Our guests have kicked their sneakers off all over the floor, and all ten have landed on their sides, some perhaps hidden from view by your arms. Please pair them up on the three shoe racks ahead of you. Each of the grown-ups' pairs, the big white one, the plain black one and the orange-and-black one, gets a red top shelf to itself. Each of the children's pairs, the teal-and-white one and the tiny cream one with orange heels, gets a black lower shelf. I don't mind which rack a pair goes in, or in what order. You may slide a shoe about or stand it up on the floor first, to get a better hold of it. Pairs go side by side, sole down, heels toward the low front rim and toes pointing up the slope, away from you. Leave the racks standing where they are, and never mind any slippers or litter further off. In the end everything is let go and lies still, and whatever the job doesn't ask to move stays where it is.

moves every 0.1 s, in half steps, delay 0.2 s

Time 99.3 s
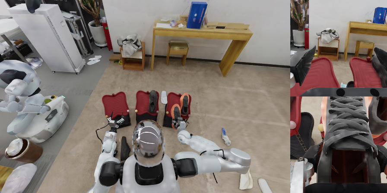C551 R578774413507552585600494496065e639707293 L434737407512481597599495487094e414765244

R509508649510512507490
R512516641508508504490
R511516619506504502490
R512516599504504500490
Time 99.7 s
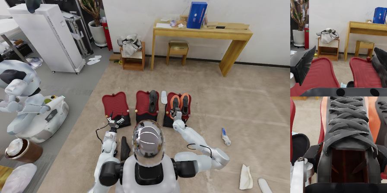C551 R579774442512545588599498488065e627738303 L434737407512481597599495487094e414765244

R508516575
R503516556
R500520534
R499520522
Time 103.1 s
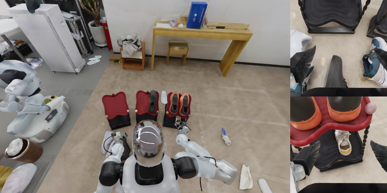C551 R599798410527548584591516462082e632732280 L433825385491569572598492520094e422767243

R620536401492522492500 L523606421466502504500
R618518403493520488500 L519576443476502503500
R618512399491520485500 L514554461484500501500e479498515
R612504402491518485500e510438467 L507526482494500502500e461492520
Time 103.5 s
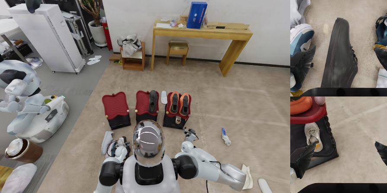C551 R622805392542549577584512447093e636721272 L437847369489584553598500521094e420767243

R606500406493516486500e499456448 L500508496
R580502425495514490500
R557504443494510492500 Le463490518
R530498474498504496500e492500469 Le465492518
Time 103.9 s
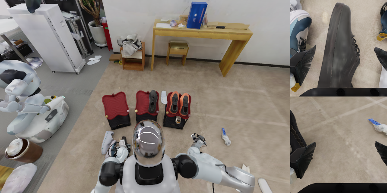C551 R642805375555547569577503437093e637709266 L438851365488586549598501521094e416766245

R513500489e491508475
R504500496
hold
hold
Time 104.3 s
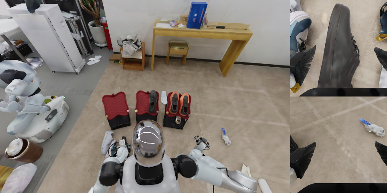C551 R647805370558547567576500434093e636708261 L438851365488586550598502520094e413766247

hold
hold
hold
hold
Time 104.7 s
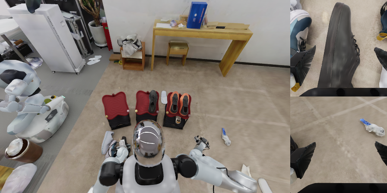C551 R647805370558547567575500434093e636708261 L438852365488586549598501520094e413765247

hold
L498514508
L495530516
L491546522498500500500e479506545
L491554525e475506553
L489548525
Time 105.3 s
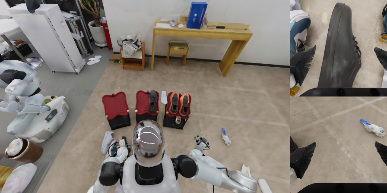C551 R648805370558547567575500434093e636708261 L438855367489586549598501521094e412766250

L495542520
L497538518
L495536518e490504535
L495534518e488502537
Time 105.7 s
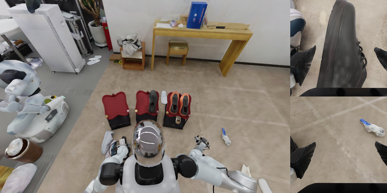C551 R648805370558547567575500434093e636708261 L436864372489586549598501521094e410768258

L493534518
L497536518
L497536518
L495534518
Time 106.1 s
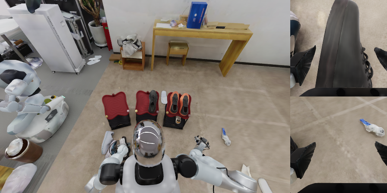C551 R648805370558547567575500434093e636708261 L435871376488586549598501521094e409769264

L495534518e502506532
L497528514e500504528
L497522510
L498512504500500500460
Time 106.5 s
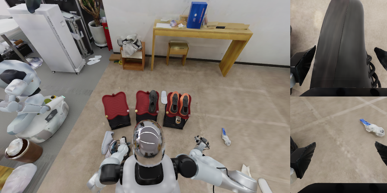C551 R648805370558547567575500434093e636708261 L434877380488586549598501521094e410770269

L502504502500500500460
L504500500500500500460
L500500494498500500460
L496478492498500500460
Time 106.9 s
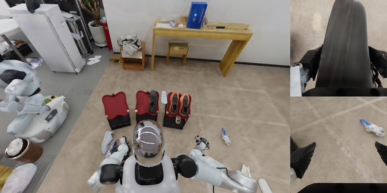C551 R648805370558547567575500434093e636708261 L434878381489586549598501521070e410771271

L498454492498500500460
L502436504502500500460
L506430508e468482496
L502458506e474486502
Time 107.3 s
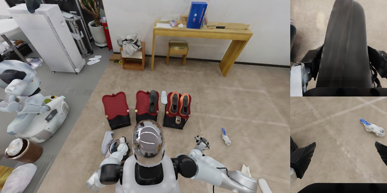C551 R648805370558547567575500434093e636708261 L434873379488587548598502521069e408769269

L504482506
L506494504
L504496502
L502496502
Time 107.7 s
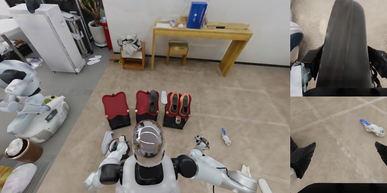C551 R648805370558547567575500434093e636708261 L433867380488587548598502521069e405767269

L502498502
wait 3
L499498510501496490490
L499498520503494482490
L490496541508488466490
L487496555509482452490
L476494565511478449490
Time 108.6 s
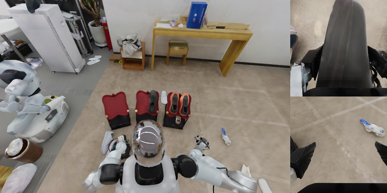C551 R648805370558547567575500434093e636708261 L436866383497587550597490523069e404767269

L476494569511478445490e487494525
L478498567511478443490e492498534
L472498569511478445490
L478504565509480446490
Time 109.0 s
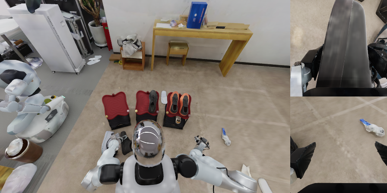C551 R648805370558547567575500434093e636708261 L436865396524578558581451533069e403766272

L482510561509480446490
L483520549506484460490
L484532533504488472490
L491536516501494486490
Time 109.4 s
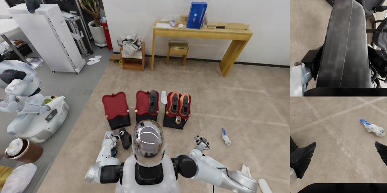C551 R648805370558547567575500434093e636708261 L434864409543560568551422537069e405768282

L496540504498496494490e506498540
L498528500e498494528
L500520500
L498506502500500500525
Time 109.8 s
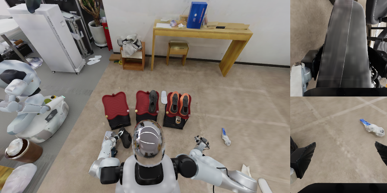C551 R648805370558547567575500434093e636708261 L433871412545555570542417538069e409769291

L504496504500500500525
L508488506502500500522
L506486506500500500509
L504494500e488494501
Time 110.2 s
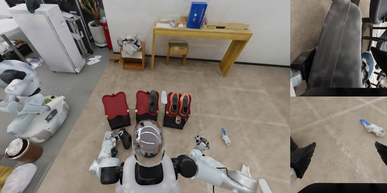C551 R648805370558547567575500434093e636708261 L433872412545555570542417538088e409769292

Le490494503
L502502498
hold
hold
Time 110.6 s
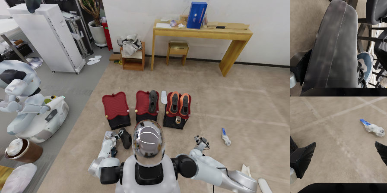C551 R648805370558547567575500434093e636708261 L433871413545555570542418538093e407768292

L498498492502502500500
L493494484
L482488467
L474480456
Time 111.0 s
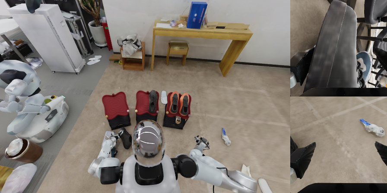C551 R648805370558547567575500434093e636708261 L433870412545554570542417537093e406768291

L471474450
L471470450
L475450450498500508500e444458435
L475436448495500518500e434442424
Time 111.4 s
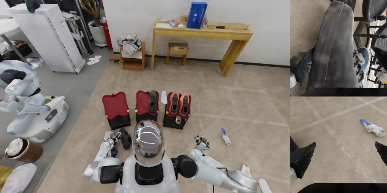C551 R648805370558547567575500434093e636708261 L428865405545554571542417537093e400765282

L501424440492502538500
L526422433491500554500
L565448420488502565500
L581486409484500577500
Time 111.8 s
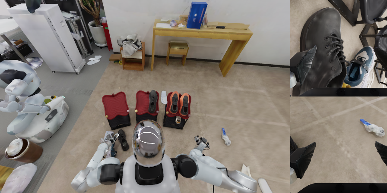C551 R648805370558547567575500434093e636708261 L421855394529567568558431543093e390756268

L598510403482500575500
L597518409484500571500
L570514436489500553500
L551514457490500533500
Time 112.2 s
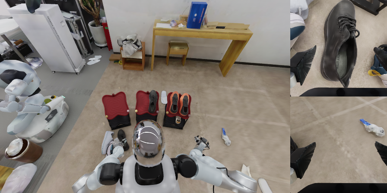C551 R648805370558547567575500434093e636708261 L431853375485579559584479550093e394758262

L515510481495500518500
L508506494e516510495
L494502498e506502492
L498504496
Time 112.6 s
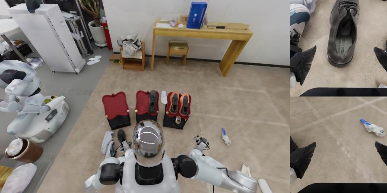C551 R648805370558547567575500434093e636708261 L439854368468577555586500550093e405767265

L500504498
L498502498
hold
hold
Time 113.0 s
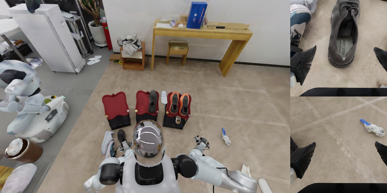C551 R648805370558547567575500434093e636708261 L439855368468577555586500550093e406767264

L495512510500502500500
L489524521500506500500
L480538535500508502500
L474546541500510502500
L478544535498506502500
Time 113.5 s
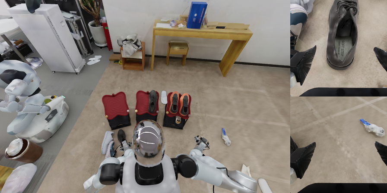C551 R648805370558547567575500434093e636708261 L438858371470577556588500548093e406767266

L481536525
L489532525
L487532523
L487532523
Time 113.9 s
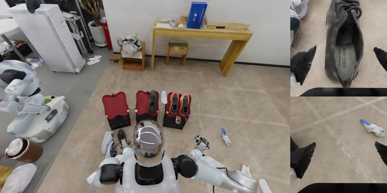C551 R648805370558547567575500434093e636708261 L434866377471577557590501544093e406768271

L485532521
L487532523
L487532523
L489524519
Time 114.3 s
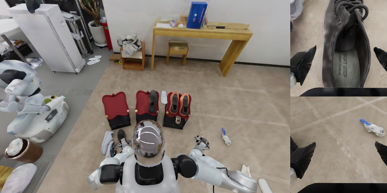C551 R648805370558547567575500434093e636708261 L432872382471577557590501544093e408770274

L491518514
L496510506500500500460
L500502502500500500460
L500500500500500500460
